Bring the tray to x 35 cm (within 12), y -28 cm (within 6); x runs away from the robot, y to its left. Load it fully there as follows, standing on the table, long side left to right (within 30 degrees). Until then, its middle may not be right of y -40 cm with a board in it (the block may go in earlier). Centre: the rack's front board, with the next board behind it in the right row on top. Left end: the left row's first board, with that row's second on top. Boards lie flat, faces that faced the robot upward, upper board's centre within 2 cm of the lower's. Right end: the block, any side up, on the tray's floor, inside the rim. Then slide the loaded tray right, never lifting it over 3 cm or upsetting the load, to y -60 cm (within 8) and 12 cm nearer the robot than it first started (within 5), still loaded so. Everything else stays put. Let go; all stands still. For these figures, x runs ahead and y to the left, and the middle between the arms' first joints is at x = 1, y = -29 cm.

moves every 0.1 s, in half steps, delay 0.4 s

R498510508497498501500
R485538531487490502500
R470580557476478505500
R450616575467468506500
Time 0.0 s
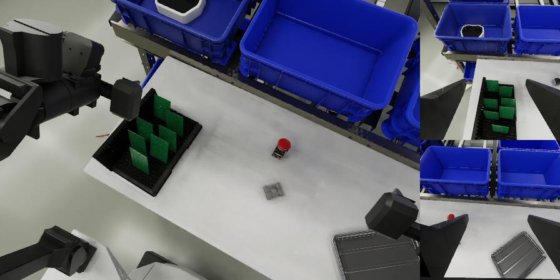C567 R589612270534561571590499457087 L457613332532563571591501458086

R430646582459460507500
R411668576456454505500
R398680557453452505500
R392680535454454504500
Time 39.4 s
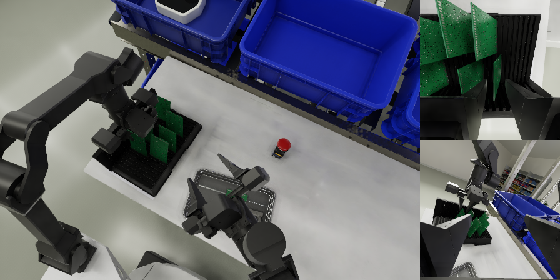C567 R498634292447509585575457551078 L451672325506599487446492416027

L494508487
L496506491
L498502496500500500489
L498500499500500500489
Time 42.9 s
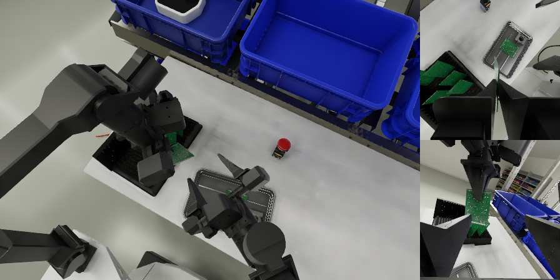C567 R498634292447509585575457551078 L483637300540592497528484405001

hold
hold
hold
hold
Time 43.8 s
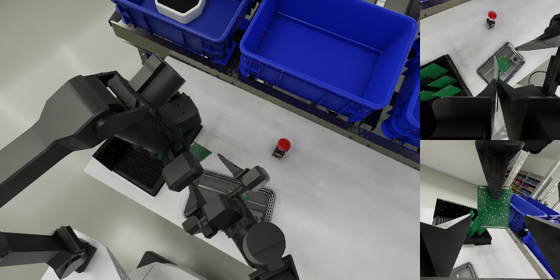C567 R498634292447509585575457551076 L491630297545589504546480414001

R492502509
R493504508
R493502508499502502500
R493502508
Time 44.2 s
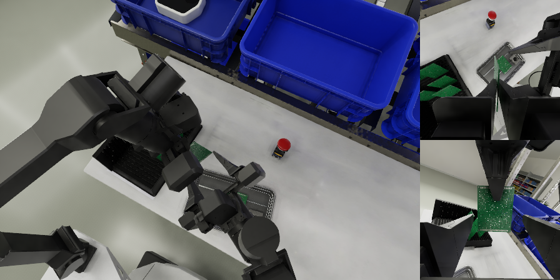C567 R496634294447508585575457551073 L491631297546589504546480414001

R494500506
R496502507
R495502509
R493502508501500503500
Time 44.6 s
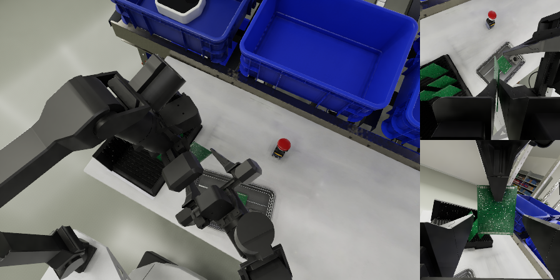C567 R495635296448508585576458550072 L491631297545589504546480414001

R493502505
R494502506
R494502506
R497500505500500500479
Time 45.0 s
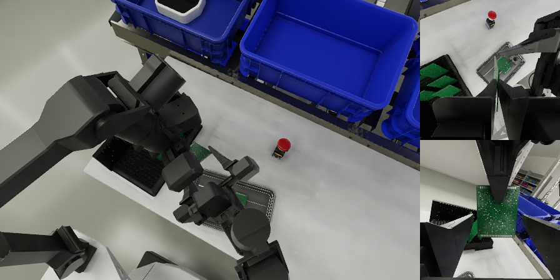C567 R494635298448508585576458550072 L491631297545589504546480414001

R495500504500500500479
R496502502500500500492
R499500502500500500495
R502500501500500500495
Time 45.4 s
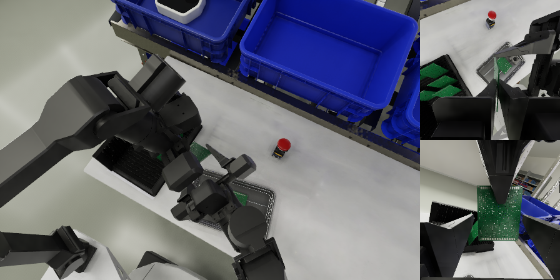C567 R493636299448507585576459550066 L491631297545589504546480414001

R502500501500500500495
R498500499500500500504
hold
hold
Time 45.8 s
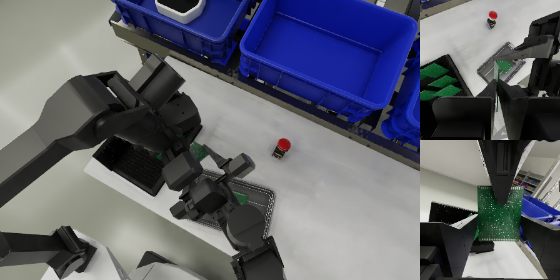C567 R492636299448507585576459550057 L491631298545589504547480414001

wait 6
L498500499500500500527
L500500500500500500527
L500500500500500500520
hold
hold
hold
hold
L483468497505498491500
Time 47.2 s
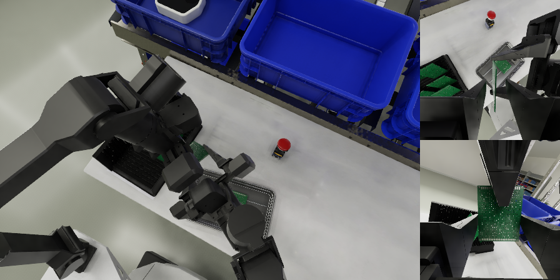C567 R492636299448507585576459550057 L491631297546589503546480414028

L467436497508496482500
L450426522510508490500
L439436546510522503500
L460466534506518506500
L488490509500506500500
hold
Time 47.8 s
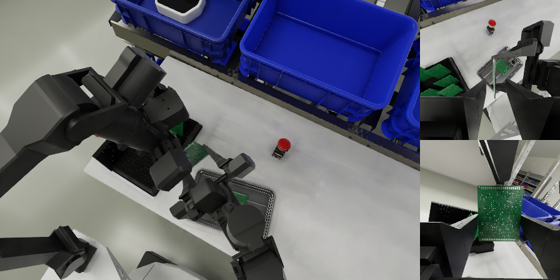C567 R492636299448507585576459550057 L488625297551586507547480414027

hold
hold
hold
L499504502501502503500
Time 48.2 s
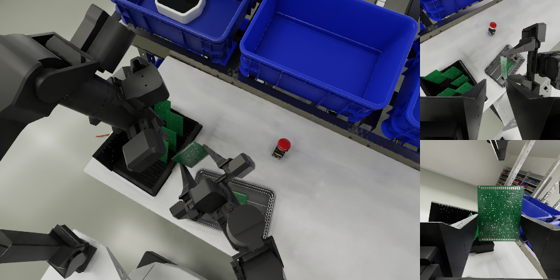C567 R492636299448507585576459550057 L481616303551586505538483409027

L497510510504504505500
L495518520505510507500
L492528530507514511500
L490534538511520513500
L486544545512524516500
L481550549512528519500
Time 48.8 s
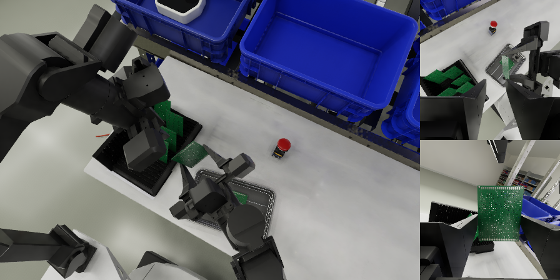C567 R492636299448507585576459550057 L480618304549587505537485408027

L477556552511530520500
L473562551510534522500
L469566554509538521500
L464566551506540522500
